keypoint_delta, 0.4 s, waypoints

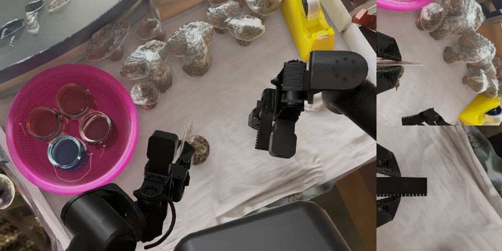R 184 1179 181, -7 98 -17, -99 -5 14, 31. L -14 1077 125, 22 79 57, 97 -10 -23, 9. Camera 1230, 0 99 16, 100 0 0

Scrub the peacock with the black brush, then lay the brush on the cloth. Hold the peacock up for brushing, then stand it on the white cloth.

R495521502480499505541503495 L508513503476507500492502497
